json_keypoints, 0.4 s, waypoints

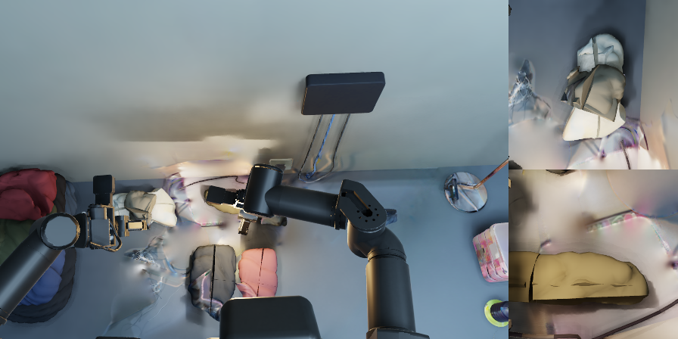R 452 42 85, 15 13 -98, 97 -21 12, 106. L 369 382 200, 26 2 -97, 9 -100 0, 107. Camera 42 19 1328, 41 0 -91, 0 -100 0
{"right": {"points": [433.5, 26.2, 202.1, 391.0, 55.0, 76.8, 513.0, 28.7, 92.4]}, "left": {"points": [337.3, 379.4, 315.8, 374.5, 319.4, 200.0, 362.8, 445.4, 200.1]}}

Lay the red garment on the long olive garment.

{"right": {"points": [391.1, 20.7, 228.3, 354.1, 63.3, 105.0, 466.1, 5.4, 116.3]}, "left": {"points": [337.5, 379.5, 315.8, 374.5, 319.3, 200.1, 362.9, 445.4, 200.0]}}
